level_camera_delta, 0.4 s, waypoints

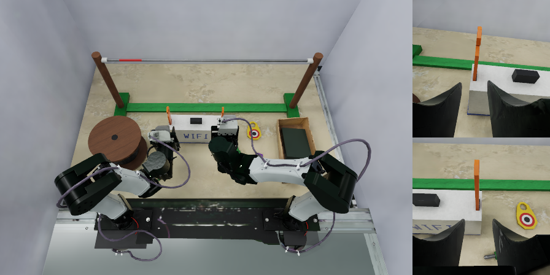R 68 807 470, -1 20 98, 100 -2 1, 40. L -136 806 472, -2 -6 100, 100 -7 2, 39. Camera 957, 1 88 48, 100 -1 0

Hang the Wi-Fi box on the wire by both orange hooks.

R498493514502501503499 L501513507495503508499
